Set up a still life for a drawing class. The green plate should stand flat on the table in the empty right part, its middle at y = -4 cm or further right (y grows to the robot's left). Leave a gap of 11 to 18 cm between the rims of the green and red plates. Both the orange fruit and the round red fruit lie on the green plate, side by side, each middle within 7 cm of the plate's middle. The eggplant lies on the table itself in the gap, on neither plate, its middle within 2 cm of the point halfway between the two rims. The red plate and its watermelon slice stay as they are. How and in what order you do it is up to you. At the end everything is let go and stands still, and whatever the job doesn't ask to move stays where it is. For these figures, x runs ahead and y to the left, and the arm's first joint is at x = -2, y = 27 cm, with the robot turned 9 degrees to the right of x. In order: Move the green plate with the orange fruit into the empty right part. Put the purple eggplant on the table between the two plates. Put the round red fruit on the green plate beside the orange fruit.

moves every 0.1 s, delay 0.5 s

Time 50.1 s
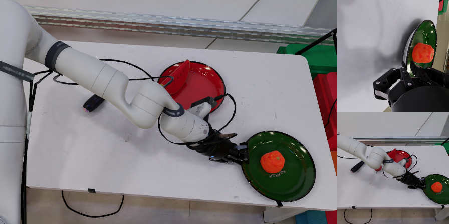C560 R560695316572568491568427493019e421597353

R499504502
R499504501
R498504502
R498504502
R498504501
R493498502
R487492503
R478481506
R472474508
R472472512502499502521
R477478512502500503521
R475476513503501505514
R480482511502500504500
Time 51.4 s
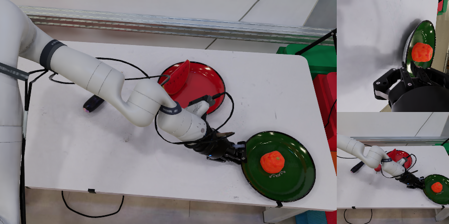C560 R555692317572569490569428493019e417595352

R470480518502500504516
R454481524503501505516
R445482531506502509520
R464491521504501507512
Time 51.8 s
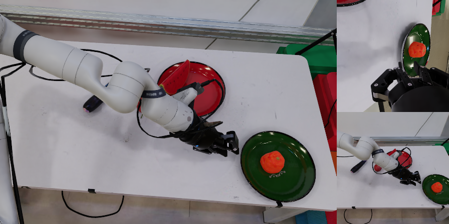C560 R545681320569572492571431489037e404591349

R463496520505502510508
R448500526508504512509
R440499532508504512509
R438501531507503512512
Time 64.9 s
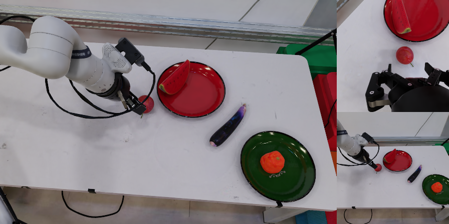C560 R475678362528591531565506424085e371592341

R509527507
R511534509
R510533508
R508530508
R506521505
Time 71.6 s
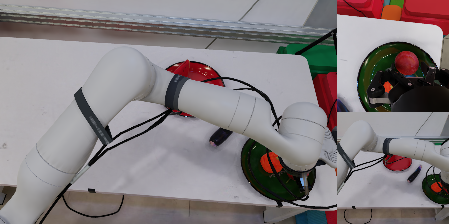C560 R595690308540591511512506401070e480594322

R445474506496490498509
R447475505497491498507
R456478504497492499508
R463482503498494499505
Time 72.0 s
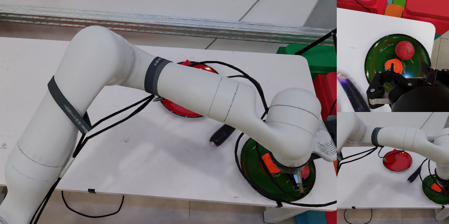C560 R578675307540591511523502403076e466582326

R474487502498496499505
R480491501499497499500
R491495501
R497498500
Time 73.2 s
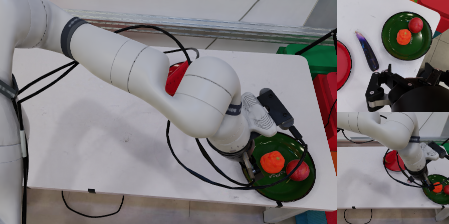C560 R551663309540591512538495408085e442572331

hold
hold
hold
hold
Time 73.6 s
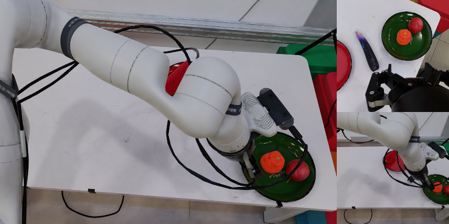C560 R551663309540591512538495408085e442572331

done
